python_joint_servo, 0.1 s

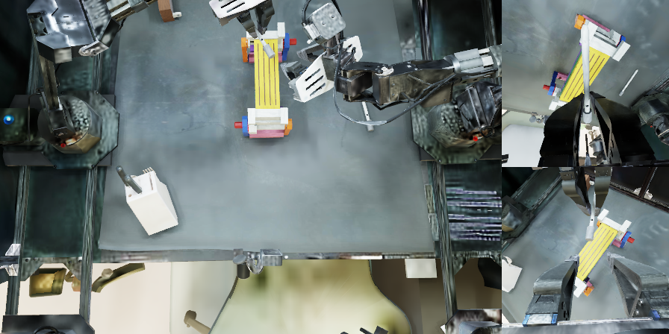R joints 10 -12 15 -45 60 80, 54 -51 289, 51 56 -65, 63 -76 -17, 38. L joints 22 22 -35 -10 98 -100, 137 16 251, -14 -12 -98, 49 -87 4, 6. Camera -291 28 1039, 18 1 -98, -1 -100 -1
right.servo_j([0.174, -0.204, 0.256, -0.779, 1.042, 1.397])
right.gripper.move(0.038)
left.servo_j([0.385, 0.387, -0.619, -0.177, 1.713, -1.742])
left.gripper.move(0.006)

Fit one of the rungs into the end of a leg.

right.servo_j([0.218, -0.137, 0.194, -0.844, 1.147, 1.573])
right.gripper.move(0.036)
left.servo_j([0.377, 0.387, -0.636, -0.171, 1.715, -1.752])
left.gripper.move(0.000)
